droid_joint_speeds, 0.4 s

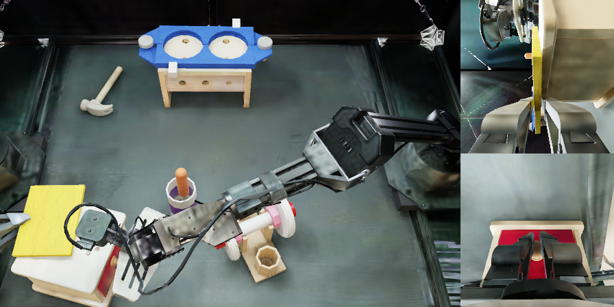R joints 24 56 -51 -20 64 46, -217 157 58, 13 45 -89, -96 28 0, 5. L joints -107 25 53 54 97 -80, -154 334 116, 33 -94 0, 0 0 -100, 8. Camera -500 -11 857, 55 -3 -84, -2 -100 2

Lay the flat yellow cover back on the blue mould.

[0.13, -0.50, 0.77, -0.10, -0.20, 0.24, 0.93, 0.23, -0.51, -0.03, 0.03, 0.32, 0.43, 1.00]
